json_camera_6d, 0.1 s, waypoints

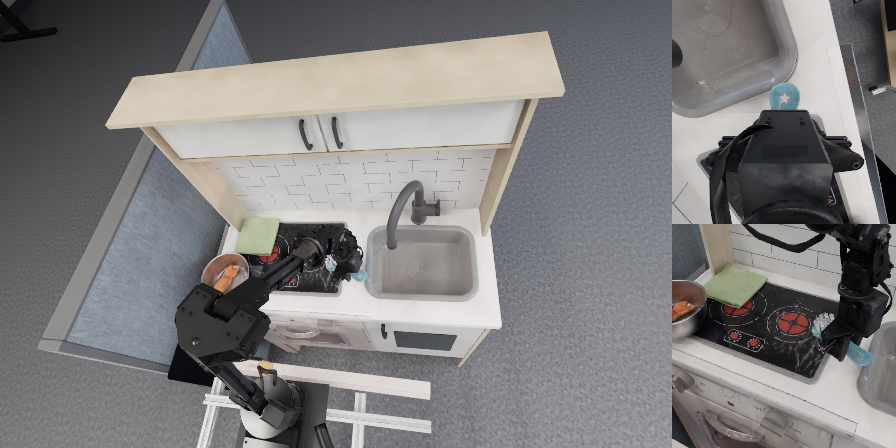R 26 100 747, 18 50 84, -45 81 -38, 22. Camera 746, -19 -49 -85
{"arm": {"position": [0.026, 0.100, 0.747], "rotation": [0.874, 0.313, -0.372, -0.452, 0.805, -0.384], "gripper": 0.022}}

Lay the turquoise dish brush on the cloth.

{"arm": {"position": [0.026, 0.098, 0.745], "rotation": [0.882, 0.298, -0.366, -0.433, 0.819, -0.377], "gripper": 0.000}}
